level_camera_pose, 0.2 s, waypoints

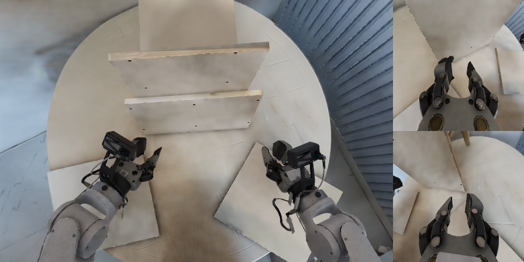R 174 781 65, -44 42 79, 89 32 33, 30. L -120 769 65, 50 50 70, 86 -18 -48, 30. Camera 896, -1 99 14, 100 1 0
R544695266456542579589532533030 L470692266550550570586482452030

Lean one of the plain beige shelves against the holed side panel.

R553697257458552575589538524022 L478693262552560560584478450022
